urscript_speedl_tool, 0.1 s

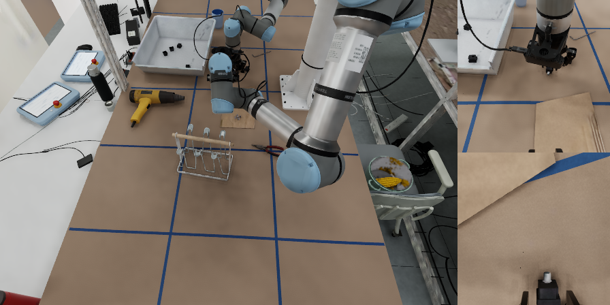R 34 971 1240, 6 98 19, -94 0 33, 42. L -21 778 925, 2 77 64, 100 0 -4, 23. Camera 1000, 0 82 57, 100 0 0

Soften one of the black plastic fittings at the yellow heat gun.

speedl(in_tool([0.000, 0.000, 0.000, 0.00, 0.00, 0.00]), a=5) # right
rq_move(143) # right
speedl(in_tool([0.000, 0.000, 0.000, 0.00, 0.00, 0.00]), a=5) # left
rq_move(190) # left
